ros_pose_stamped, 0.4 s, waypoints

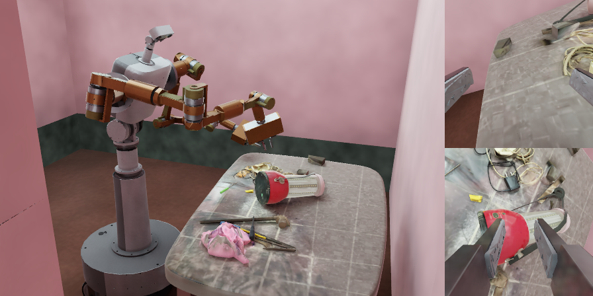R 571 -12 258, 11 48 -87, 84 42 34, 23. L 425 445 117, 93 -2 -36, -13 -95 -29, 84. Camera 958 -1684 872, -32 88 -34, 94 34 0
right_pose: {position: {x: 0.5708, y: -0.0119, z: 0.2583}, orientation: {x: -0.477, y: -0.841, z: -0.246, w: 0.075}}
right_gripper: {position: 0.0233}
left_pose: {position: {x: 0.4249, y: 0.4445, z: 0.1168}, orientation: {x: -0.812, y: 0.137, z: -0.561, w: 0.082}}
left_gripper: {position: 0.0838}

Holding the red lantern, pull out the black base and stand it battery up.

right_pose: {position: {x: 0.5834, y: -0.0932, z: 0.1770}, orientation: {x: -0.485, y: -0.838, z: -0.239, w: 0.074}}
right_gripper: {position: 0.0226}
left_pose: {position: {x: 0.4263, y: 0.4450, z: 0.1188}, orientation: {x: -0.812, y: 0.137, z: -0.561, w: 0.083}}
